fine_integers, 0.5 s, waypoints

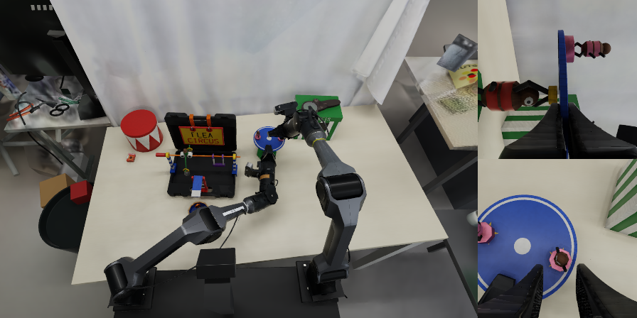R 496 -239 184, 48 8 -87, 21 -98 2, 26. L 471 -180 115, 99 -15 0, 0 0 100, 5. Camera -112 -33 950, 54 -3 -84, -5 -100 0
49577,-23914,18380,-29931,-3244,-7832,2594,47092,-17977,11463,12729,11048,10963,483

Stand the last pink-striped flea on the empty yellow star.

49470,-24040,18458,-29895,-3228,-7935,2670,47190,-17976,11218,12805,11087,10970,0
